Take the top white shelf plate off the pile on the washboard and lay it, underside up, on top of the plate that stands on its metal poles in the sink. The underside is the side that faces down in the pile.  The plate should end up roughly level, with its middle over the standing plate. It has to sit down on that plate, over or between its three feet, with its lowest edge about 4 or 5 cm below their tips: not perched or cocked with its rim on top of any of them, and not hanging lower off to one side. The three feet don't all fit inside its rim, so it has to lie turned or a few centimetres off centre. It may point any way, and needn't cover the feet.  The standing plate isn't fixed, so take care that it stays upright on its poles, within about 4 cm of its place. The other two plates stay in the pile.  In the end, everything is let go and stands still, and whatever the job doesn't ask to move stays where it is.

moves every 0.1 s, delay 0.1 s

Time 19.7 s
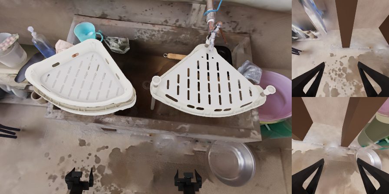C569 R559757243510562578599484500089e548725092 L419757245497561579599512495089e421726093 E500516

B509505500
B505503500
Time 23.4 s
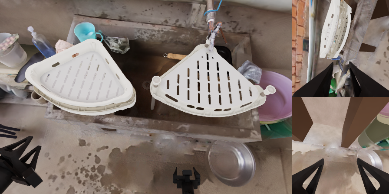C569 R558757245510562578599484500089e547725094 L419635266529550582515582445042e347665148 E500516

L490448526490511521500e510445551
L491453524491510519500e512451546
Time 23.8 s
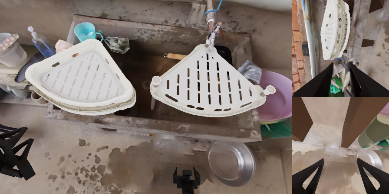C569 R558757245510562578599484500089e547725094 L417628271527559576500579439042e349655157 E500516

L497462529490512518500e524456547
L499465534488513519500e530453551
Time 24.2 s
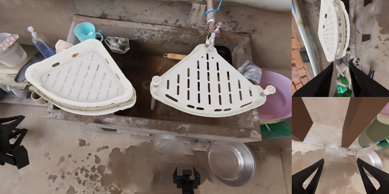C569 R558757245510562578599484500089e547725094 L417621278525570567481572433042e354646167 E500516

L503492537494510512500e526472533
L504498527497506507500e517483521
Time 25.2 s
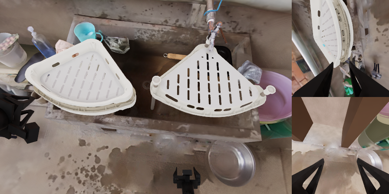C569 R558757245510562578599484500089e547725094 L418624292522577560465564432042e362640177 E500516

L500505501
L497496501
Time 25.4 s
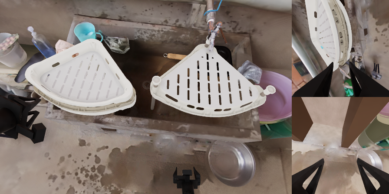C569 R558757245510562578599484500089e547725094 L420628292522577559464563431042e362640177 E500516

L497496500
L498498500
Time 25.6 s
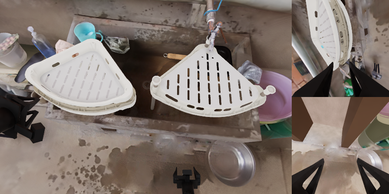C569 R558757245510562578599484500089e547725094 L419627292522577560464563431042e362640177 E500516

L498499500
hold
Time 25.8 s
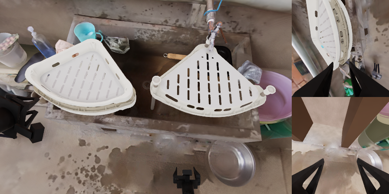C569 R558757245510562578599484500089e547725094 L419627292522577560464563431042e362639177 E500516

hold
hold
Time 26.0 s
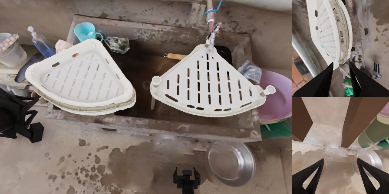C569 R558757245510562578599484500089e547725094 L419627292522577560464563431042e362639177 E500516

hold
L506506510500500499500
L512512520501501498500
L515517523
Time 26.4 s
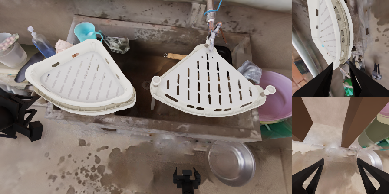C569 R558757245510562578599484500089e547725094 L418627294523576561466565432042e363640177 E500516

L517520518
L512517514
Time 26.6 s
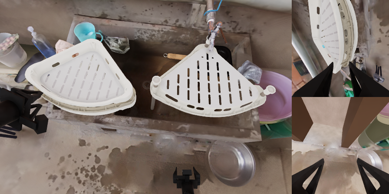C569 R558757245510562578599484500089e547725094 L421630299524576561467565432042e366640179 E500516

L508514511
L505513509
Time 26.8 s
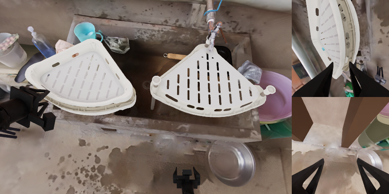C569 R558757245510562578599484500089e547725094 L423632301524576561466565432042e368641181 E500516

L505512507
L505509504
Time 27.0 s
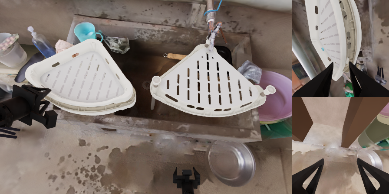C569 R558757245510562578599484500089e547725094 L423634303524575561467566432042e369641181 E500516

L504509503500501500494
L503509504500501500494
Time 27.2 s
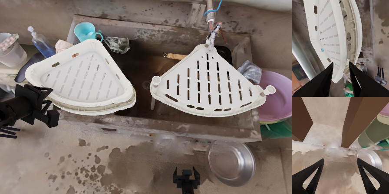C569 R558757245510562578599484500089e547725094 L424635303524575561466566432041e369642182 E500516

L503511505
L503509504
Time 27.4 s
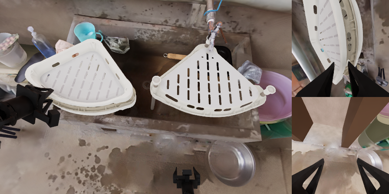C569 R558757245510562578599484500089e547725094 L424636304525575561467566433036e370642182 E500516

L505507503500501501492
L505507503500500501492
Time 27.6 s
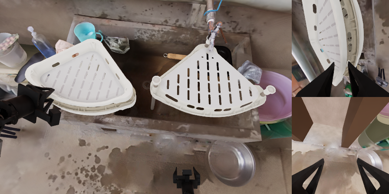C569 R558757245510562578599484500089e547725094 L424637305525575561467566433034e370642182 E500516

L503507502499500500468
L503506501499500500473
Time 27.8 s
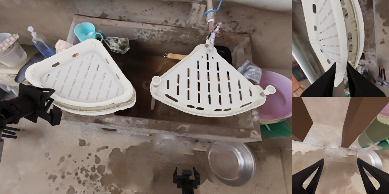C569 R558757245510562578599484500089e547725094 L425637305525575561466566433023e370643182 E500516

L502505501499500500482
L502504500500500501483
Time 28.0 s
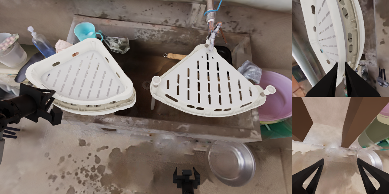C569 R558757245510562578599484500089e547725094 L425637305525575561466566433019e371643182 E500516

L502504500500501501483
L502504500
L502504500
L502504500
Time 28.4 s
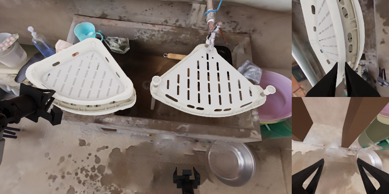C569 R558757245510562578599484500089e547725094 L425637306524575561466566433019e371643182 E500516

L501503500
L501503500
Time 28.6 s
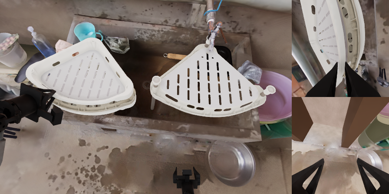C569 R558757245510562578599484500089e547725094 L425637306524575562466566433019e371643182 E500516

L501502499
L501502499
L501502499
hold
L500501500499500500514
L500501500499500500512
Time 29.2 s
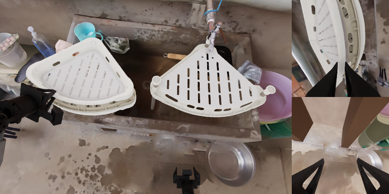C569 R558757245510562578599484500089e547725094 L425638306525575562466566433019e371643182 E500516

L500501500499500500511
L499497501
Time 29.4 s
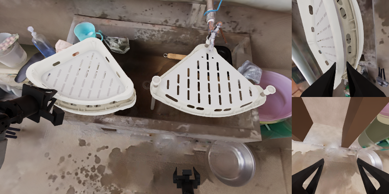C569 R558757245510562578599484500089e547725094 L425639305524576560465565432028e371643183 E500516

L499495501
L499496500
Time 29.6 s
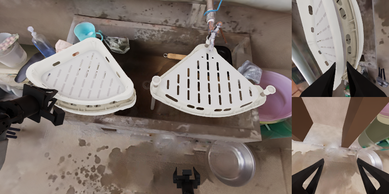C569 R558757245510562578599484500089e547725094 L425639305524576560465565432029e371643183 E500516

L499497500
L499498500
L499498500
L501500502
L504503503
L503503503
L505503503500499500500
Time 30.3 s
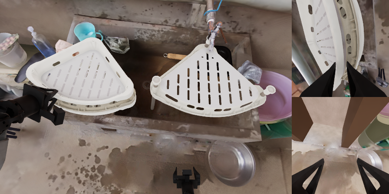C569 R558757245510562578599484500089e547725094 L426640306525576560466565432029e372643183 E500516

L505505504
L504505504
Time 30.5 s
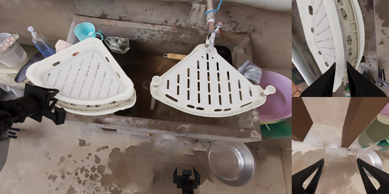C569 R558757245510562578599484500089e547725094 L426640306525576560466565432029e372644183 E500516

L502503502500500501471
L501502501500500501471
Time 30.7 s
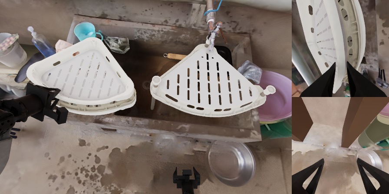C569 R558757245510562578599484500089e547725094 L427640307525576561466565432024e373644183 E500516

L500502500499499501483
L500502500499499501483
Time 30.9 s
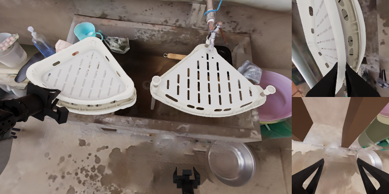C569 R558757245510562578599484500089e547725094 L427640307525576561466565432019e373644184 E500516

L500502500500500501483
L499502500
